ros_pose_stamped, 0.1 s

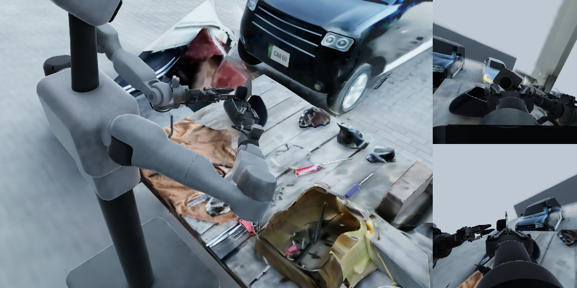R 569 -84 231, 65 75 9, 73 -60 -32, 5. L 541 -30 252, 85 -52 -5, -48 -81 33, 89. Camera -279 -880 1029, 49 56 -66, 75 -66 0
right_pose: {position: {x: 0.5694, y: -0.0844, z: 0.2306}, orientation: {x: -0.650, y: -0.173, z: -0.614, w: 0.413}}
right_gripper: {position: 0.0049}
left_pose: {position: {x: 0.5412, y: -0.0300, z: 0.2519}, orientation: {x: 0.721, y: -0.079, z: 0.622, w: 0.295}}
left_gripper: {position: 0.0888}

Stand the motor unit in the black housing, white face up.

right_pose: {position: {x: 0.5812, y: -0.0814, z: 0.2256}, orientation: {x: -0.636, y: -0.242, z: -0.630, w: 0.375}}
right_gripper: {position: 0.0000}
left_pose: {position: {x: 0.5330, y: -0.0272, z: 0.2498}, orientation: {x: 0.724, y: -0.077, z: 0.618, w: 0.296}}
left_gripper: {position: 0.0894}
